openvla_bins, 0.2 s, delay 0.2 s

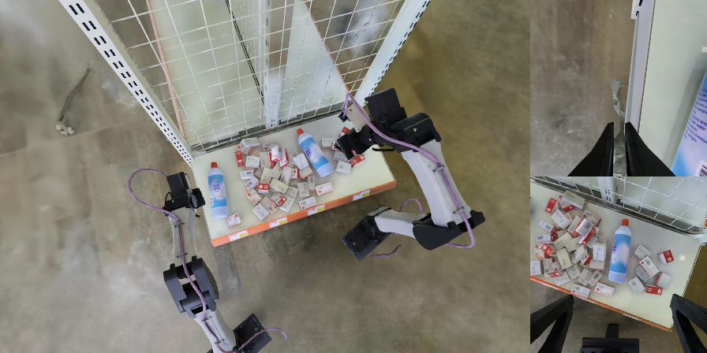R 252 -118 833, -29 -7 96, 78 -59 19, 90. L -278 88 1051, -14 1 99, 92 -38 13, 9. Camera 1075, 0 -30 -95

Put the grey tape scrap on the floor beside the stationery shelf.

128 128 128 128 128 128 255 116 138 143 129 127 128 0
